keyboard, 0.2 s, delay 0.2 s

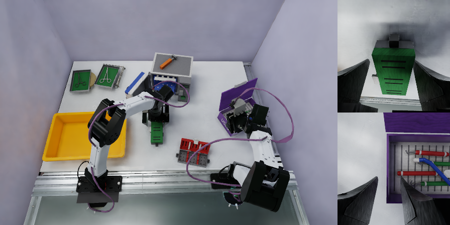R 320 874 440, -31 67 67, 89 -3 45, 40. L -57 932 463, -4 98 18, 100 4 2, 82. Camera 956, 1 87 49, 100 -1 0

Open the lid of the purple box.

R> f1 x6 L> a8 r25 s11 k1 q1 j1
